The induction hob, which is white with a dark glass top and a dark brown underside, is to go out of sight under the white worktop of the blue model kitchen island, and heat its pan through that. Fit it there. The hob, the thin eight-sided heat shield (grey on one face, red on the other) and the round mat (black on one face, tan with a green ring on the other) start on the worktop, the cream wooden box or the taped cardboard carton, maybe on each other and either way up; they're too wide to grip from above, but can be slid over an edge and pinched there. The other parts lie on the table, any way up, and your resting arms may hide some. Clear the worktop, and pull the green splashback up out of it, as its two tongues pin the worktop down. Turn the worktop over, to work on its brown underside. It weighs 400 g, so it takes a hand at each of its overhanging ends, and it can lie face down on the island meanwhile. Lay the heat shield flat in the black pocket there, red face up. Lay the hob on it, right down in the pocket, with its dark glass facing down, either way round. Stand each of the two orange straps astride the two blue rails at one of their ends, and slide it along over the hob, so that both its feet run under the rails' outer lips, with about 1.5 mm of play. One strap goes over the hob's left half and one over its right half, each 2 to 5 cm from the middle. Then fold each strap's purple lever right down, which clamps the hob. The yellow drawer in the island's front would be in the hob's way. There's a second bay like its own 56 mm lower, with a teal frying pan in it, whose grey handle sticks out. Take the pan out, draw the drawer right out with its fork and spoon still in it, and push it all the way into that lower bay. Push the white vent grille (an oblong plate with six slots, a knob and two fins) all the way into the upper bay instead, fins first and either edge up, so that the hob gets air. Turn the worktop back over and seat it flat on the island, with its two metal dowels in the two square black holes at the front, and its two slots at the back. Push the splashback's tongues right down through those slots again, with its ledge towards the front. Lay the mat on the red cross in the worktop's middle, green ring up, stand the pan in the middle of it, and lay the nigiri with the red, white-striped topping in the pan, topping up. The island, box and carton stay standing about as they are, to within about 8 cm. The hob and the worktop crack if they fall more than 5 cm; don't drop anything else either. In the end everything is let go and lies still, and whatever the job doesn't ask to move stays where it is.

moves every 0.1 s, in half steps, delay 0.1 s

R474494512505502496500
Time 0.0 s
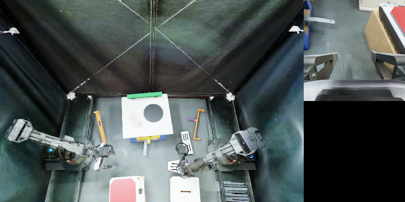C563 R539796283483596520402482504061 L452782286579558481511516598062

R446486523512502492500
R422476532515504493500
R440478525510504497500
R440476528510506497489
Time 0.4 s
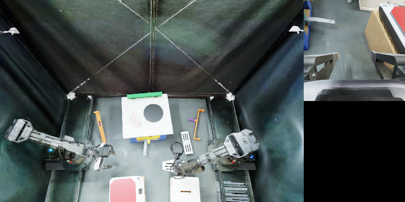C563 R532796286488596526401486504061 L452782286579558481511516598062

R431474530512504495489
R419472538515506495493
R441476529510504499500
R441476529510504497491
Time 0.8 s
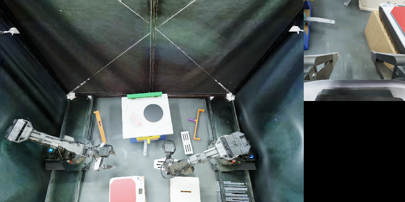C563 R522794290493594533401491505051 L452782286579558481511516598062

R431470533512504495491
R419468541515506495495
R416466546515506495495
R417466545516506497495
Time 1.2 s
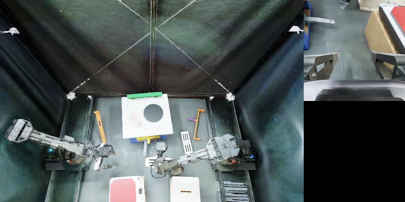C563 R511792294498592540400495505043 L452782286579558481511516598062

R424468544516506497500
R444470533510504499500
R455480533508504501500
R461488534508504501500
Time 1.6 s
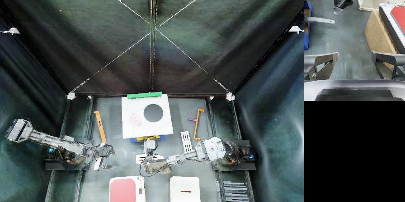C563 R501790299502588547400499507039 L452782286579558481511516598062

R465490536508504501500
R469488532507504502500
R477484525
R483486520
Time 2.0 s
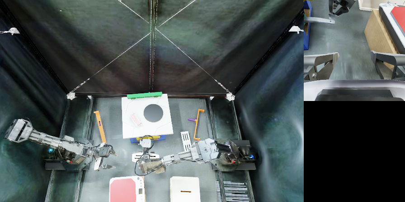C563 R496792303505586551400501508039 L452782286579558481511516598062

R487488519
R490488519
R490490519
R493492519
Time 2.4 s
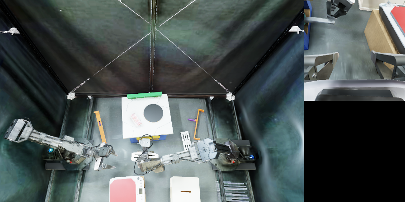C563 R495793305505586551400501508039 L452782286579558481511516598062

R496494520
R497494518
R497492515
R496488514
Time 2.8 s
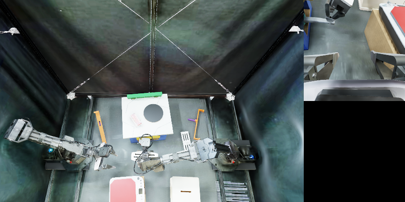C563 R495794305504586551400501507039 L452782286579558481511516598062

R496486514
R496484514
R496484514
R496484514
R496484514
R496484514
R496484514
R496484514
R496484514
R496484514
R496484514
R496484511
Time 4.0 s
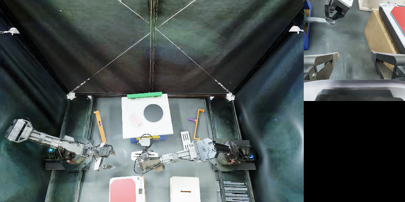C563 R495795306505586551400501508039 L452782286579558481511516598062

R497486505
R496486501
R497486500
R497486500
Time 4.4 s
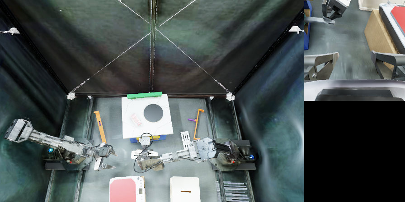C563 R495795307505586551400501508039 L452782286579558481511516598062

R497486500
R497486500
R496486498
R497490500
R499492498
R497494500
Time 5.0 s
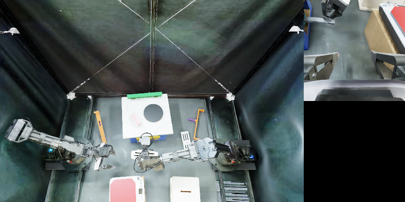C563 R495794307504586551400500508039 L452782286579558481511516598062

R499494498
R499496498
R499496498
R500506506
R499516511
R502522514
R502518514
R503518510
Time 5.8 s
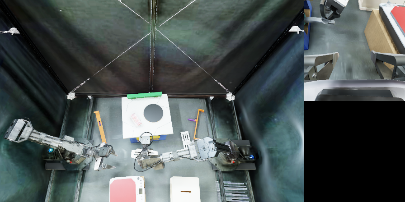C563 R494795309503586551400499508039 L452782286579558481511516598062

R504518507500500497500
R504520507
R504522507
R505526509
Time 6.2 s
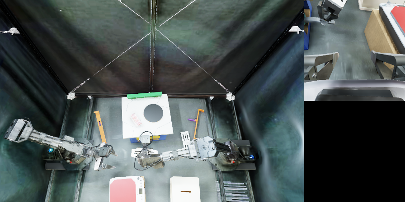C563 R494796310503586551400498508039 L452782286579558481511516598062

R505528509
R505526506
R505524503502500493500
R506522500502500493500
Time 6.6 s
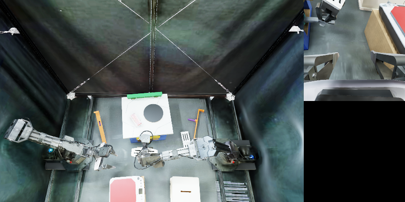C563 R494797311502586551400498508039 L452782286579558481511516598062

R506518500
R502516499
R502514499
R502514499
R502514499
R502514499
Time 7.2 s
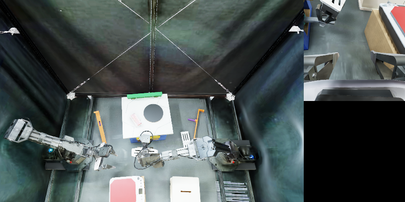C563 R495798311504586551400499508039 L452782286579558481511516598062

R500510497
R499504498
hold
hold
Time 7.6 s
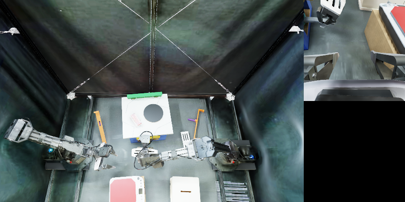C563 R495800312505586551400500509039 L452782286579558481511516598062

hold
R500502497500500500476
R500500497500500500476
R500500497500500500470
R499500498500500500482
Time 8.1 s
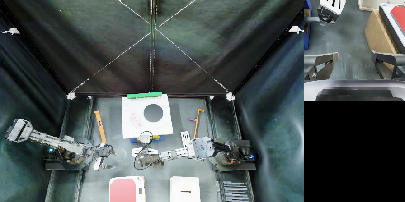C563 R495800312505586551400500509019 L452782286579558481511516598062

R500500497500500500483
R500500497500498500483
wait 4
R516498479500486500490
R531496463500474500490
R544494449498462501490
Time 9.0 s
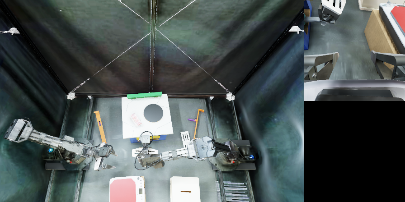C563 R496800311503585552400500505018 L452782286579558481511516598062

R548494446498456501490
R547492460498454501490
R547492475500456500490
R545494488500456500490
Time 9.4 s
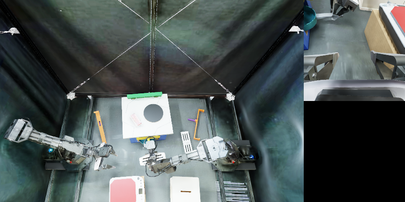C563 R504800302490586550402501479018 L452782286579558481511516598062

R543494495500456503490
R544496496498456501490
R543498495500454500490
R544498496500454500490
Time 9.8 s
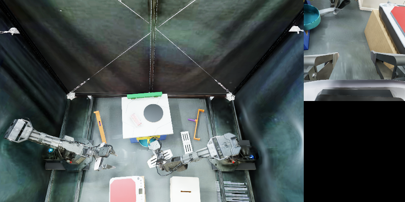C563 R512799302476586545412500453018 L452782286579558481511516598062

R544500496500454500490
R544500496498456501490
R544504496500456500490
R541504502500458500490
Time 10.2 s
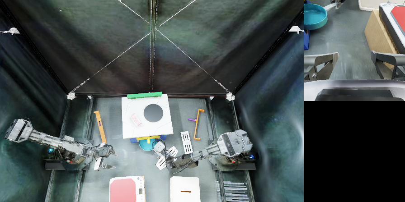C563 R519799300464586537429500430018 L452782286579558481511516598062

R538504504500458500490
R532504507499458498490
R531506508499458498490
R536506506497460500490
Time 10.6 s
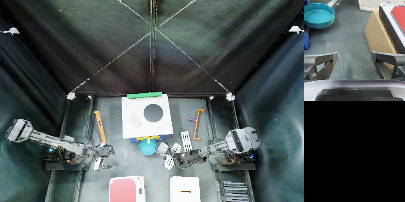C563 R525798300455586525452501412018 L452782286579558481511516598062

R542506503497462500490
R557504499497476500490
R568504497496490498490
R580502489496496498490
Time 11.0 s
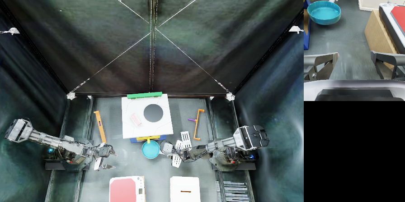C563 R533798300450585515472500404018 L452782286579558481511516598062

R586502484497496497490
R561504485
R560502480497494497490
R567496474497492497490
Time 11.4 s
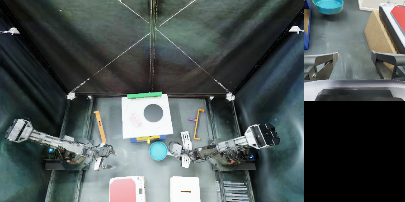C563 R544796299449585513475500403018 L452782286579558481511516598062

R580492468499490496490
R560500475499492496490
R562504481500492494490
R572504483500490494490
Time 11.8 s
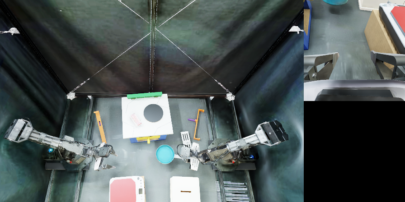C563 R556793294448585510480499402018 L452782286579558481511516598062

R578502478500486494490
R561526482498488494490
R543548489499492493490
R526546496500496494490
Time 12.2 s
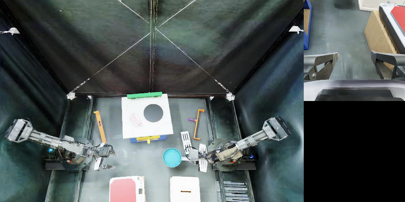C563 R565793291447584506487499401018 L452782286579558481511516598062

R516546497502498493490
R510548499502498493490
R510548499502498493490
R510544499502500493490
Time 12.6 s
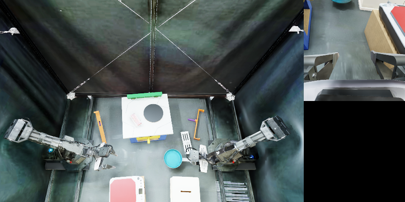C563 R566799291446584505488499401018 L452782286579558481511516598062

R511538501502500493490
R511534501502498493490
R513532502501498492490
R513530502501500492490
